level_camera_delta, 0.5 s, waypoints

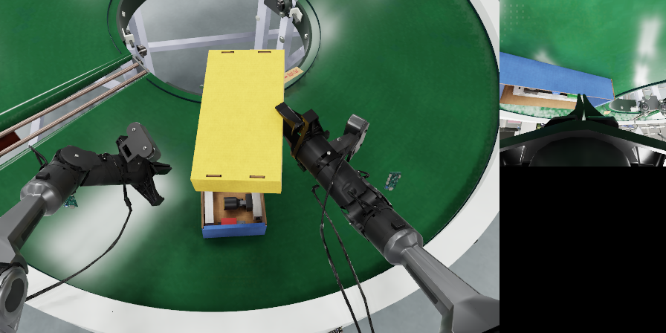R 91 578 418, -56 5 83, -12 -99 -2, 46. L -141 752 402, 59 70 40, -54 -3 84, 0. Camera 850, 5 88 48, 100 -5 0

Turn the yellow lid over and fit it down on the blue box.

R477571517489489486454 L504511494495501499500
